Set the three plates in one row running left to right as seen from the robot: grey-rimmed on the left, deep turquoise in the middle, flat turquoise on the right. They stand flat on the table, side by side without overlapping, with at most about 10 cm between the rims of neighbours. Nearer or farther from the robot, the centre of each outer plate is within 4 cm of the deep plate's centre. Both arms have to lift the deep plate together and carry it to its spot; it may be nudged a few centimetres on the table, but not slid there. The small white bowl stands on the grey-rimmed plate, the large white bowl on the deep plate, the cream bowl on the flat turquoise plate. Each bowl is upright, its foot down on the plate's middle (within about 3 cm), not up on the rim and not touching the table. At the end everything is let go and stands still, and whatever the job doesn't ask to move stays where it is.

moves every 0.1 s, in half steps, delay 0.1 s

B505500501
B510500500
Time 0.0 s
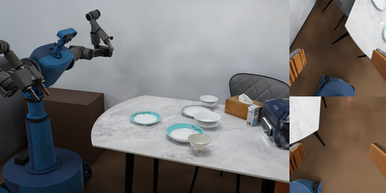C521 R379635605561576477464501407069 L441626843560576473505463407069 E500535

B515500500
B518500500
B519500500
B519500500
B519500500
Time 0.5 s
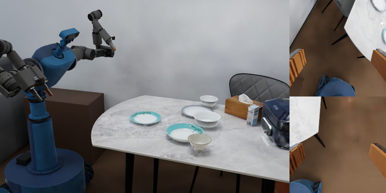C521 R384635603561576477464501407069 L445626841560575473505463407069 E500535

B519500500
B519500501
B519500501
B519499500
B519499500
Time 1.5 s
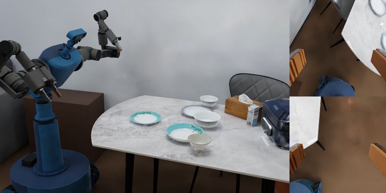C521 R396635599561576477464501407069 L457626837560575473505463407069 E500535

B519500500
B519499500
B519499500
B519499500
B519499500
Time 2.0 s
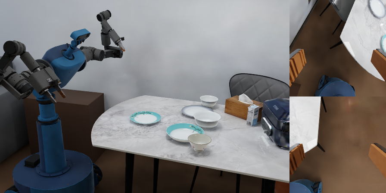C521 R402635596561576477464501407069 L463626834560575473505463407069 E500535

B519499500
B519499501
B519499500
B519499500
B519499500
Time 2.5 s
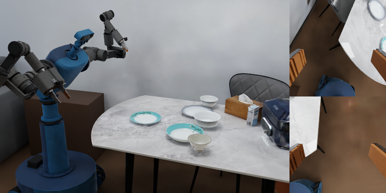C521 R408635594561576477464501407069 L469626832560575473505463407069 E500535

B519499500
B520499501
B520500500
B520500500
B519499500
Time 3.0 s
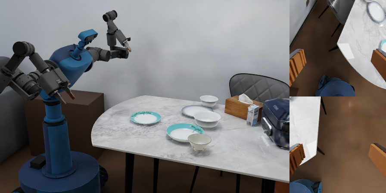C521 R414635592561576477464501407069 L475626830560575473505463407069 E500535

B519499500
B519499501
B519499501
B519499500
B519499500
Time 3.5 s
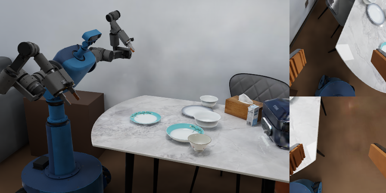C521 R420635590561576477464501407069 L481626828560575473505463407069 E500535

B519499500
B519499500
B519500500
B519500500
B519499501
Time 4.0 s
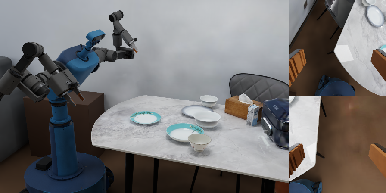C521 R426635587561576477464501407069 L486626826560575473505463407069 E500535

B520499501
B520499500
B520499500
B519499500
B519499500
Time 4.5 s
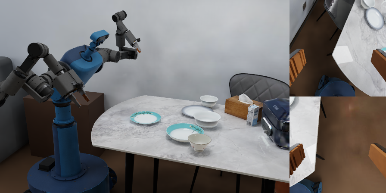C521 R432635585561576477464501407069 L492626823560575473505463407069 E500535

B519499500
B519499500
B519499500
B519500500
B519500501
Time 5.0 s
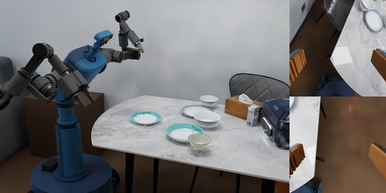C521 R438635583561576477464501407069 L499626821560575473505463407069 E500535

B519499500
B519499500
B519499501
B519499500
B520499500
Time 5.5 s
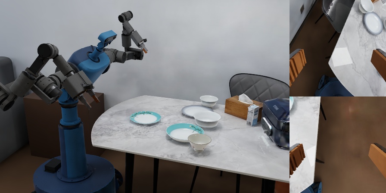C521 R444635581561576477465501407069 L504626819560575473505463407069 E500535

B520499500
B520499500
B519499501
B519500501
B519500500
